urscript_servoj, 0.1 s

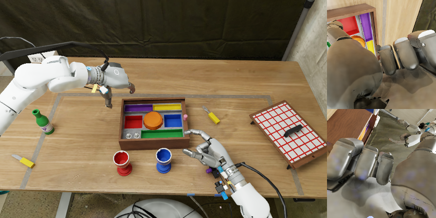R joints -87 -17 1 -106 10 22 24, 407 -91 173, 12 99 1, -95 11 30, 72, tips -74 -123 229, -71 -210 229, -31 -147 129, -10 -149 125, 9 -156 118. L joints 9 53 46 -94 46 -37 -31, 594 153 197, 25 22 -94, 70 -72 2, 85, tips -63 117 219, -64 218 219, -20 149 122, 1 151 118, 20 157 110. Camera 26 -13 889, 59 0 -80, -1 -100 0
servoj([-1.5265, -0.3009, 0.0214, -1.8445, 0.1811, 0.3801, 0.4153]) # right
rq_move(62) # right
set_thumb([-0.074, -0.123, 0.229]) # right
set_index([-0.071, -0.210, 0.229]) # right
set_middle([-0.031, -0.147, 0.129]) # right
set_ring([-0.010, -0.149, 0.125]) # right
set_little([0.009, -0.156, 0.118]) # right
servoj([0.1502, 0.9214, 0.7962, -1.6480, 0.7964, -0.6510, -0.5446]) # left
rq_move(27) # left
set_thumb([-0.063, 0.117, 0.219]) # left
set_index([-0.064, 0.218, 0.219]) # left
set_middle([-0.020, 0.149, 0.122]) # left
set_ring([0.001, 0.151, 0.118]) # left
set_little([0.020, 0.157, 0.110]) # left

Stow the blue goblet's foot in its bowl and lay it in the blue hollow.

servoj([-1.5447, -0.2502, 0.0000, -1.7859, -0.0137, 0.5134, 0.2861]) # right
rq_move(44) # right
set_thumb([-0.074, -0.121, 0.228]) # right
set_index([-0.072, -0.212, 0.229]) # right
set_little([0.009, -0.156, 0.117]) # right
servoj([0.1364, 0.9544, 0.7798, -1.6477, 0.7675, -0.6808, -0.5498]) # left
rq_move(22) # left
set_thumb([-0.062, 0.117, 0.219]) # left
set_index([-0.064, 0.217, 0.219]) # left
set_middle([-0.020, 0.150, 0.122]) # left
